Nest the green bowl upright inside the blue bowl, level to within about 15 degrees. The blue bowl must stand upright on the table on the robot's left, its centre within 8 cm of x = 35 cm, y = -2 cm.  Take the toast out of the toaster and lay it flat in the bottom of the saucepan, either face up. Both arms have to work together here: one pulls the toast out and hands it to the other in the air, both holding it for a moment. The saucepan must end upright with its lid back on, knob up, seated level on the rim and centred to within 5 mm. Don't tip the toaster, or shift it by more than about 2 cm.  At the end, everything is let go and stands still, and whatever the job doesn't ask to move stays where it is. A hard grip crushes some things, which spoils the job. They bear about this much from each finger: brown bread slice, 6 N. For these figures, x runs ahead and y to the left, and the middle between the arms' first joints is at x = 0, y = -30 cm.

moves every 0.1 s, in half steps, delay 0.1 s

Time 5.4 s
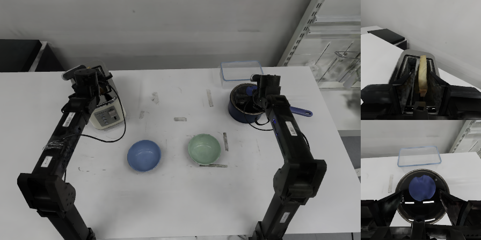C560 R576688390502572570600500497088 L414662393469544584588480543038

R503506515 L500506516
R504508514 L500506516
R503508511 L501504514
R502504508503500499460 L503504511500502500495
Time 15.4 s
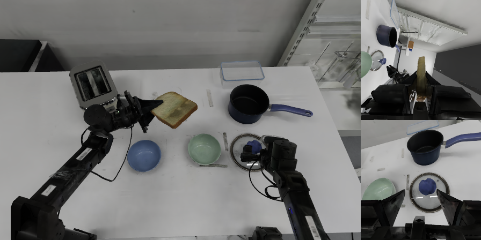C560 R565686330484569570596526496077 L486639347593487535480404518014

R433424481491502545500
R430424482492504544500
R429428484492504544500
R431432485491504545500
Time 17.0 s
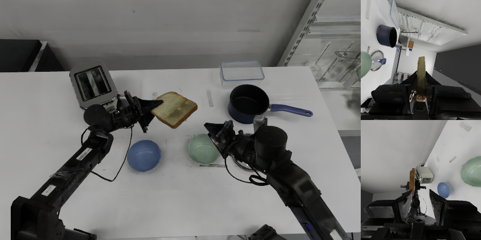C560 R514631322431527567523596484039 L486639347593487535480404518014

R489478503499504513500
R501496503
hold
hold
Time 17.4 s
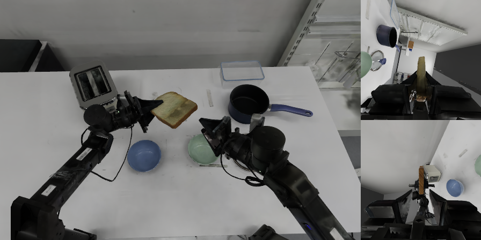C560 R513629322431525568519597484039 L486639347593487535480404518014

hold
R478508520
R458514534499500502500
R459512532
R468508528
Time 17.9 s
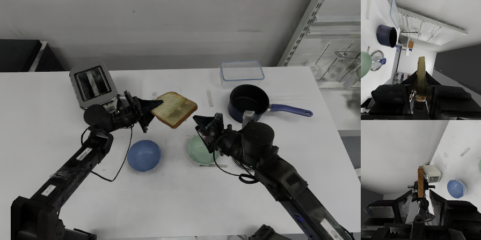C560 R508632327431526568519597483039 L486639347593487535480404518014

R472502526
R475502525
R482496515
R486494513
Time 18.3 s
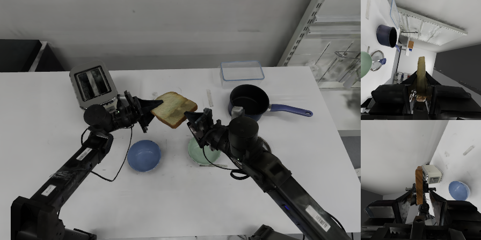C560 R503634331431526568519597483039 L486639347593487535480404518014

R486496513
R488500514
R489498512
R490496510
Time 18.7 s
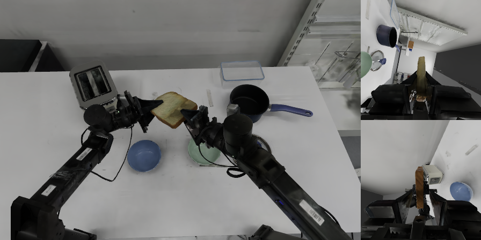C560 R501635334431525568519597483039 L486639347593487535480404518014

R488496509
R491498509
R494496506500500500495
R498494504500500500495
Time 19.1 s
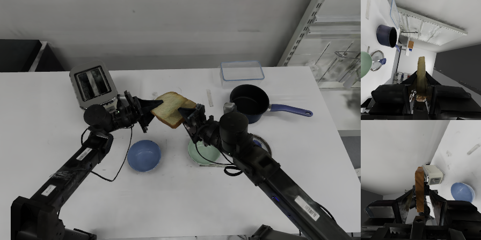C560 R499635335431525568519597483038 L486639347593487535480404518014

R499496502500500500495
R500500500500500500495
R500500500500500500495
R500500500500500500495
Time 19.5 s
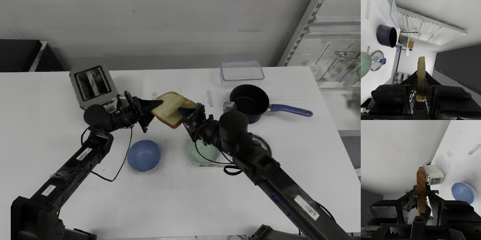C560 R499634335431525568518597483030 L486639347593487535480404518014

R500500500500500500495
R500500500500500500495
R500500500500500500495
R500500500500500500495
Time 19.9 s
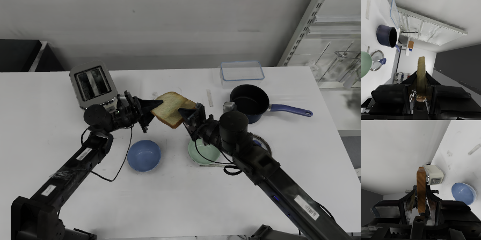C560 R499634335431525568518597483024 L486639347593487535480404518014

R500500500500500500495
R500500500500500500495
R500500500500500500495
R500500500500500500495
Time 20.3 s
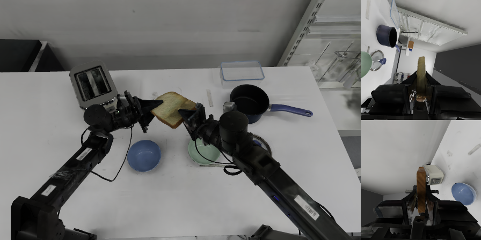C560 R499634335431525568518597483018 L486639347593487535480404518014

R500500500500500500495
R500500500500500500495
hold
hold
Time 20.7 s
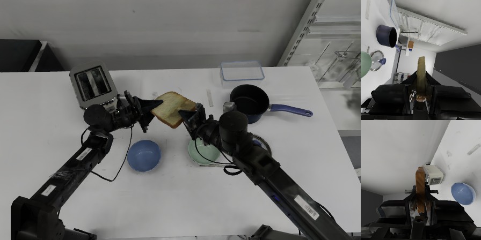C560 R499635335431525568519597483014 L486639347593487535480404518014

hold
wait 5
L500502500498500499536
L500502500500500500536
L500500500500500500523
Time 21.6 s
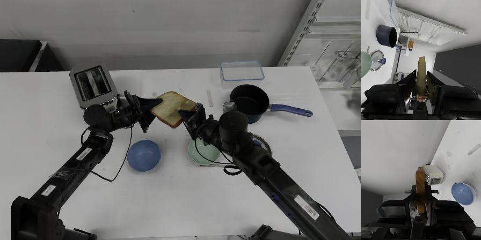C560 R499634335431525568519597483014 L486639347593487535480404518046

L500502500499500502505
hold
hold
hold
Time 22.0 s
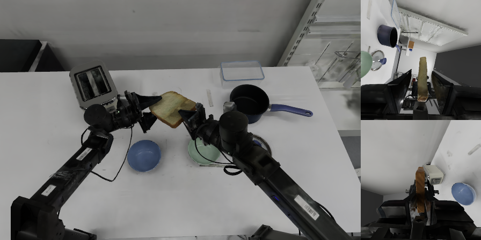C560 R499634335431525568519597483014 L486640348593488535480404519048

L472502489
L444506478
L428510474501502503500
L456508480
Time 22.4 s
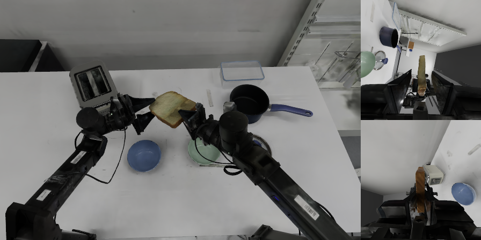C560 R499634335431525568519597483014 L477640345592488536481403517048

R527510513493508496500 L467514482503504515500
R554520523488516493500 L465524481507506529500
R548518517488514493500 L471522486507506524500
R547520519489512494500 L480530487506506526500
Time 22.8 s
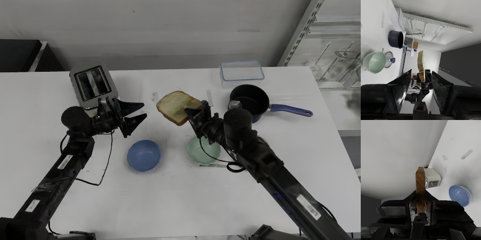C560 R507637339437532571520595476014 L470643342594500533495401514048

R555522528489514496500 L480538487506506531500
R547520526491512495500 L482532488506504526500
R544522524489510494500 L483540486508506527500
R550526530489510494500 L480544487510508531500
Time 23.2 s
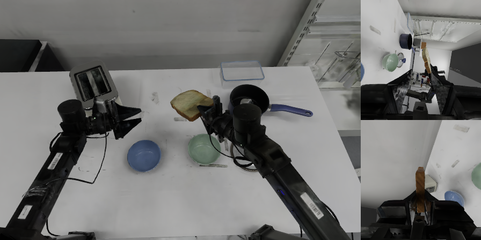C560 R517641344445538574520593468014 L467648340594515531513401509048

R545526527491510495500 L482538488508506527500
R545526527491508495500 L482544488507506529500
R550528530489510494500 L479546488509504533500
R545524527492508493500 L481540489508504527500
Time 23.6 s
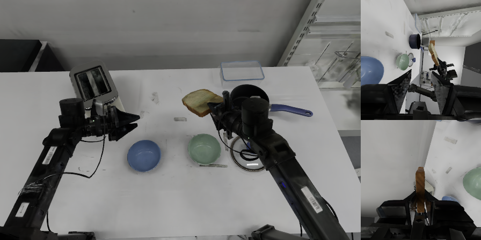C560 R525646350451543576519590462014 L465654338591529529529404504048

R545524527492508493500 L481540489508504527500
R552524531489510494500 L478542490510506531500
R545522527491510495500 L482536492508504527500
R546524525490510492500 L480538491509504530500
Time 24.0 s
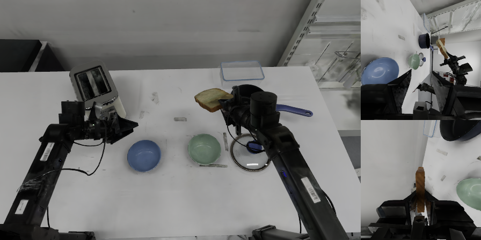C560 R535650356458549576519587455014 L462661336586543527545411499049

R552526531490510492500 L476540489509506533500
R545524527492510493500 L480534491508504527500
R546526525489510494500 L479534488507504529500
R554524530489510494500 L476538489508504532500
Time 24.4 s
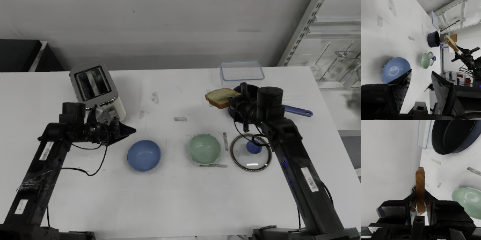C560 R543654361464554576518584449014 L458667335578556528560420492049

R547524526489510494500 L479534488506504526500
R546526525489510494500 L479536488507506529500
R553526529488512493500 L475540486508506532500
R547524526490510492500 L479534488505504528500
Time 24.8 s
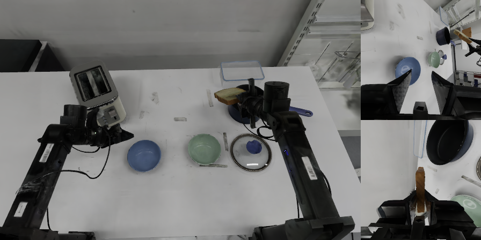C560 R553658367472560575516580442014 L454673333567568529573434486049

R548528524490510492500 L479534488505504528500
R554528530489512491500 L477540487508504532500
R549524527489512494500 L479534488506504526500
R548528524489510494500 L479532493508504527500
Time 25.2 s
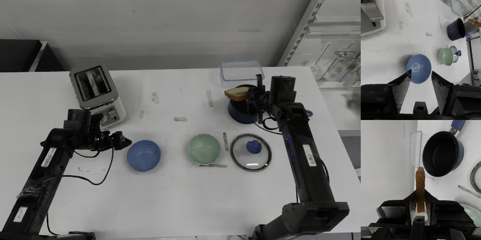C560 R564663373480566573514575436014 L451680331554579531584450480049

R547526526489510494500 L479534493508504527500
R547526526489510494500 L479534493506504526500
R527518513491506495500 L486520497505502516500
R525516509494506494500 L489516496504502514500
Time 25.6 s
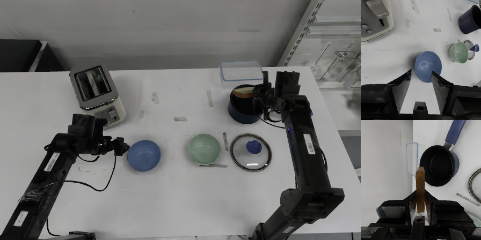C560 R570666377485569571512572432014 L448685329544584532589462477049

R524514511496506495500 L489518494504502514500
R527516513493506496500 L489520494504500514500
R522516510493504496500 L490516497503500511500
R517514507495504497500 L492512498502500508500
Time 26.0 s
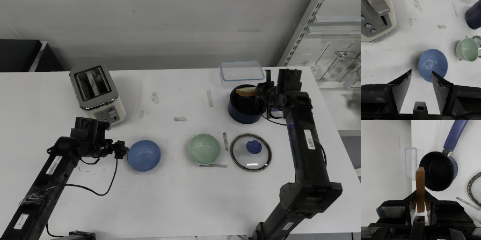C560 R574668380488571570511571430014 L447687329538586534592469475049

R517514507495504497500 L494510499502500508500
R517512507495504497500 L495510497502500508500
R518512505495504497500 L493512496502500508500
R516512504496502495500 L493512496501500507500
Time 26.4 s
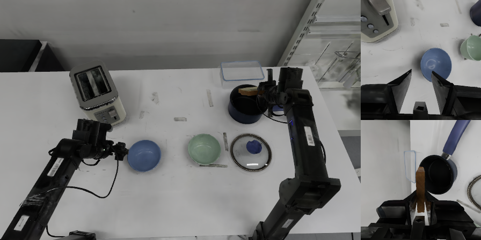C560 R577669381490572569510570429014 L446689328534587535593475473049

R511510501 L496508498
R506508501
R504508500
R504508497
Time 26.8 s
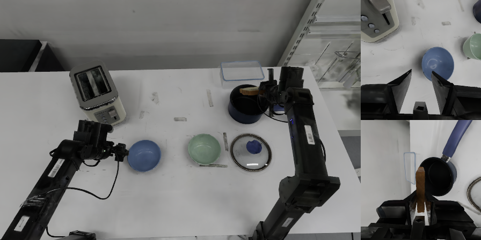C560 R577669382491572569511569429014 L446690328533588535593476473049

R504508497
R504508497
R503508499
R503506499
R501506498
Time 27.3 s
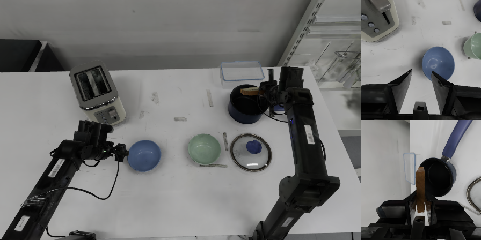C560 R578670382491573568511569428014 L445690328533588535593476473049

hold
hold
hold
hold
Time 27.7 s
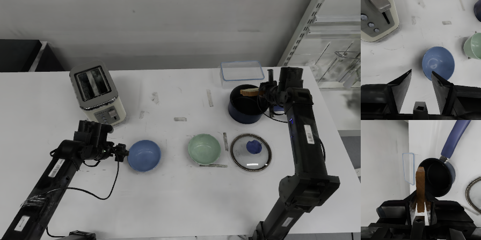C560 R578671382491573568511568428014 L446691328533588535593476473048

R499526511 L506516506500500500495
R497554521 L514532512500500500495
R496554520 L513532514500500500495
R494554524 L512528516502500501495
R495550525 L510526515502500501495
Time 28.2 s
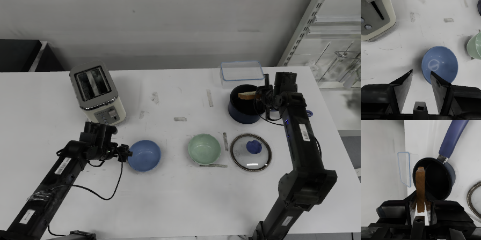C560 R577682385491573567512568428014 L448697330532588535593476473041

R496550523 L511524513500500500495
R497528514 L504512509
R498520512 L505514507
R496522511 L507518508
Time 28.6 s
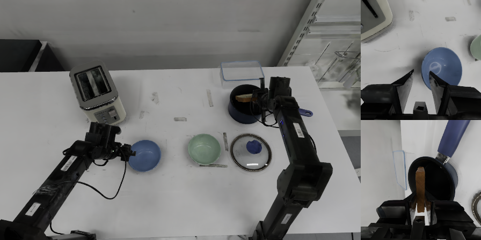C560 R577687387492573568512568428014 L449700331532588535593476473037

R497530510 L507520508
R497524510 L505512507
R498516508 L503512506
R496514507 L505512507
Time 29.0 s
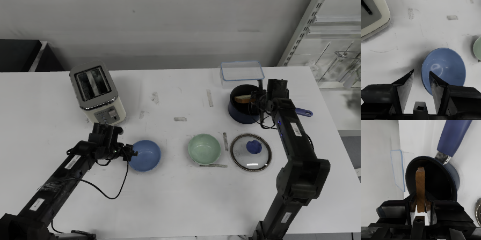C560 R577691388492573568512568428014 L450703333532588535593476473037

R497518505 L505514507
R496520507 L503514506
R498518508 L503514506
R497512505 L503508504
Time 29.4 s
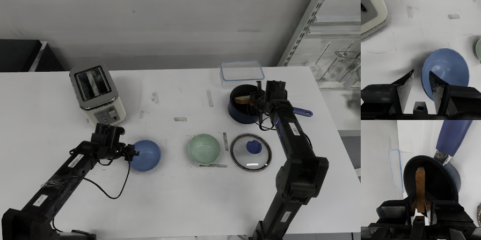C560 R577694389492573568512568428014 L451705334532588535593476473037

R498506504 L501502503
hold
hold
hold
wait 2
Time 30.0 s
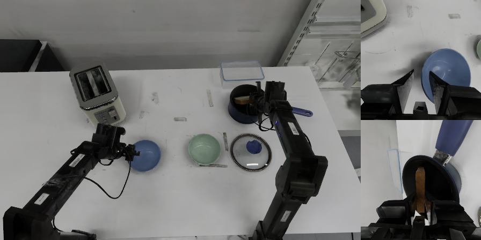C560 R577695389492573568512568428014 L451706334532588535593476473037

hold
hold
hold
R500500500500500500521 L502500501500500500462
R500500500500500500521 L502500501500500500462
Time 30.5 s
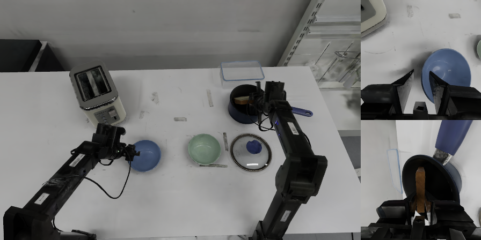C560 R577695389491573568512568428021 L451706334532588535593476473023

R498500499500500500513 L500500500502500501477
hold
hold
hold
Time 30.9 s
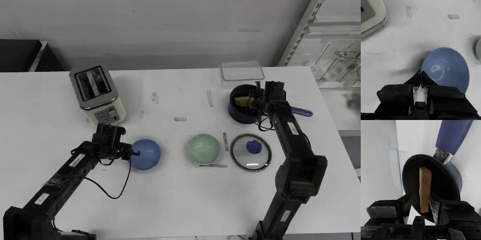C560 R576695389491573568512568428034 L452706334533588535593476473003

hold
R503490490
R504480480
R504472472
R504470472
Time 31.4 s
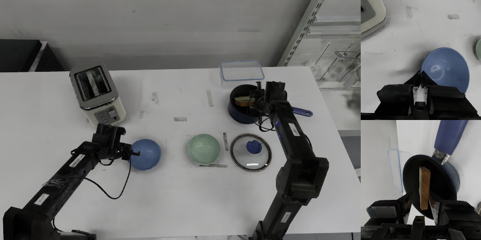C560 R577691386492573568511569428034 L452706334533588535593476473003

R504460463499496497500
R505446455499492493500
R503450461500490491500
R501472462498482483500 L490478501
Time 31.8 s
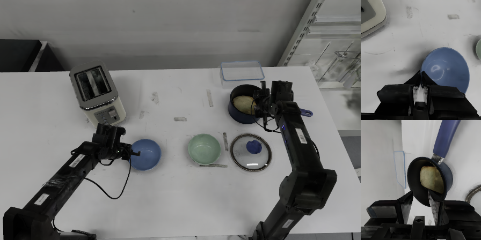C560 R577683380492573568517569429034 L451705334532588535593477473003

R500488459498476474500 L480454503
R498498453500474470500 L459458505
R497504455501476473500 L443472508501504494497
R496506461502478476500 L444486506499504493497
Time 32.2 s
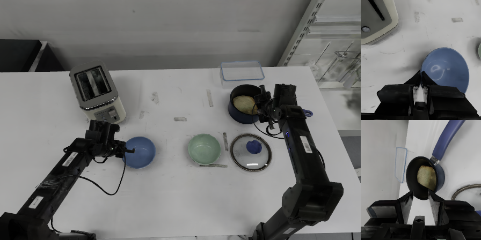C560 R577683371494574567538564433034 L440701335528589535595480476003

R498506462504478477540 L448486508500506491497
R496506461504478477540 L449482510503508490497
R497506464503480479540 L449484510503508490497
R496508457505478475521 L451498510505508491497
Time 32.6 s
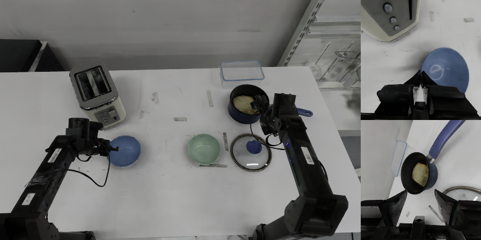C560 R576685365495574567552559438079 L428701336528590534595479476003

R496510450505474471509 L451512510505508491497
R496504466504480477500 L473510508505508491497
R498502467504478477500 L499512506505508491497
R497508455504474472500 L517514507506506489497
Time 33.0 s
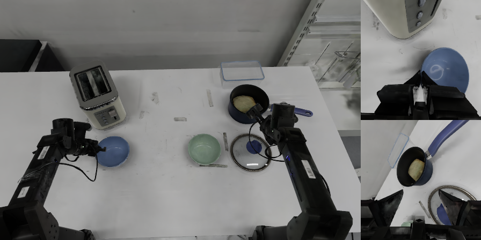C560 R575687357497574567568551447087 L420705337528590534595479475003

R496508445504470468500 L515508506503504490497
R495504447505470466500 L511502504501504494497
R497504448505470466500 L508500502
R497504448504470468500 L507500499
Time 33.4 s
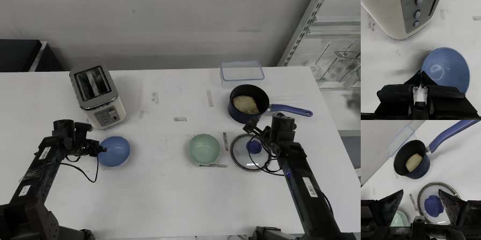C560 R574689346499573568585537462087 L421706337531588535594477474003

R497506448502470467500 L507500499
R495506447502468467500 L507500499
R495508447503470470500 L507500499
R494510453501474473500 L505500498
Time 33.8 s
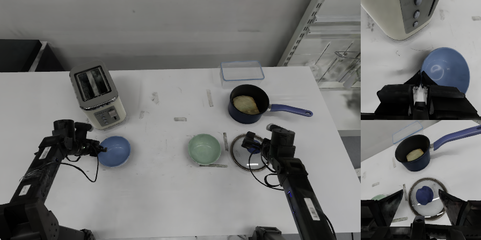C560 R573691335501572569597517481087 L421706338532588535594477473003

R495508463501478478500 L504500497
R497506469501484482500 L503498499
R497506473503486486500
R496504477501488489500
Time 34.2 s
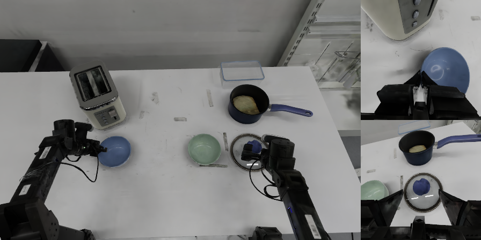C560 R573693329502572570599508490087 L422706338532588535593476473003

R497502485500490491500
R497502485502492492500
R496504482502492492500
R495502484502492492500
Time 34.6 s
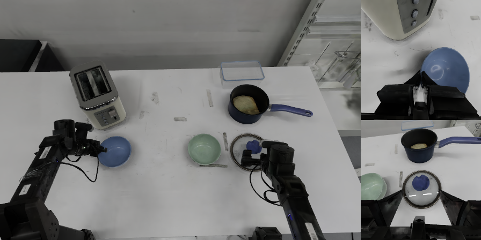C560 R573694326502571571600501495087 L422706337533588534593476473003

R497500489500492496500
R498500495
R497500496
R495498497
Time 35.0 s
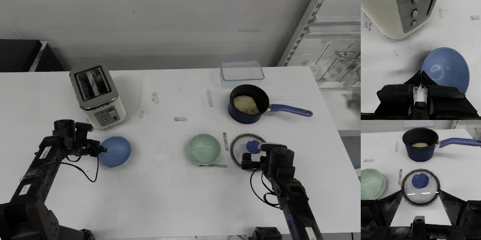C560 R573694325503571570600499497087 L422706337533588534593476473003

R496498498
R496498498
hold
hold
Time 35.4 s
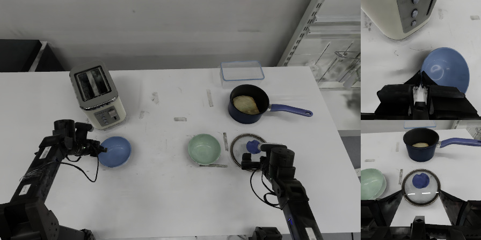C560 R573694325502571571600500498087 L422706337533588534593476473003

hold
hold
R500524516 L499500502500498500533
R499548534 L500500500500498500533
R501542535 L499500502502500501523
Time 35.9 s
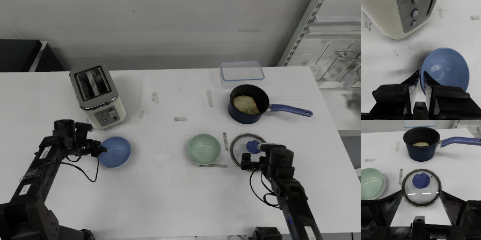C560 R573701328502572569600500498087 L422706337533588534593476473032

R501532539 L499500502502500501505
R501534548507500499500
R501536544 L490474490502498501500
R500524537 L480448478504494502500
